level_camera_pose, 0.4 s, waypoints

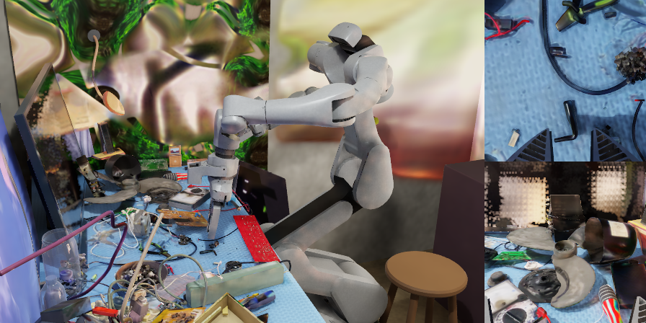R -71 638 1981, -88 36 -31, -32 2 95, 119. L -92 744 1441, -17 99 -2, -13 0 99, 33. Camera 817, 0 34 94, 100 0 0
R482660745412536469468502595119 L477686610483599498487500599033

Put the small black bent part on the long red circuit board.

L473690609483598497485500599034
